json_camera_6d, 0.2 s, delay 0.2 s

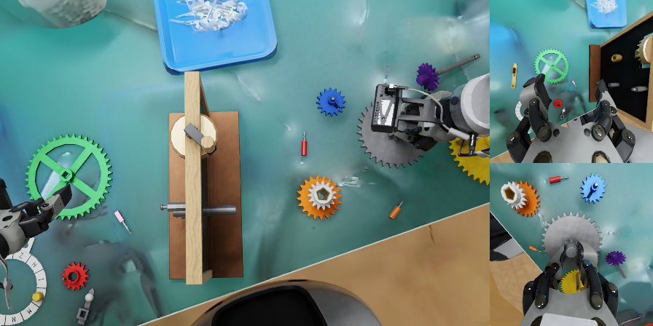R 267 -61 862, -38 10 92, 17 -97 18, 19. L -296 44 718, 18 -49 86, 97 -7 -24, 85. Camera 946, 0 -18 -98
{"right": {"position": [0.267, -0.061, 0.862], "rotation": [-0.910, -0.223, -0.350, 0.169, -0.969, 0.177], "gripper": 0.019}, "left": {"position": [-0.296, 0.044, 0.718], "rotation": [-0.181, -0.871, -0.457, 0.968, -0.075, -0.240], "gripper": 0.085}}

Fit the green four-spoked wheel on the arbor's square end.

{"right": {"position": [0.261, -0.065, 0.831], "rotation": [-0.890, -0.273, -0.366, 0.201, -0.954, 0.222], "gripper": 0.000}, "left": {"position": [-0.296, 0.044, 0.718], "rotation": [-0.180, -0.871, -0.457, 0.968, -0.074, -0.241], "gripper": 0.086}}
